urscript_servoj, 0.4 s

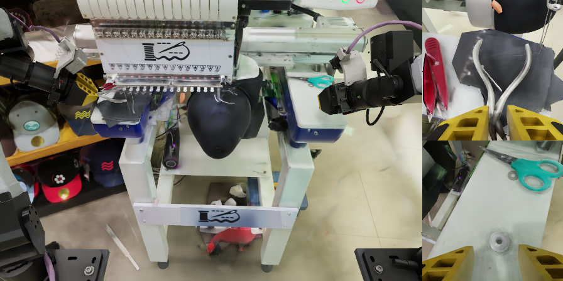R joints 4 95 36 16 -13 -11, 388 -248 45, 69 26 -67, 35 -94 -1, 36. L joints 20 134 95 -63 55 106, 416 320 41, 16 -81 -56, -98 -20 -1, 14. Camera -193 33 510, 69 0 -72, 0 -100 0
servoj([0.0665, 1.6584, 0.6262, 0.2754, -0.2213, -0.1924]) # right
rq_move(158) # right
servoj([0.3563, 2.3301, 1.6497, -1.1078, 0.9545, 1.8429]) # left
rq_move(216) # left

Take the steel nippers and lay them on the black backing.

servoj([0.0666, 1.6576, 0.6287, 0.2926, -0.2137, -0.1866]) # right
rq_move(159) # right
servoj([0.3582, 2.3312, 1.6503, -1.1201, 0.9678, 1.8376]) # left
rq_move(255) # left
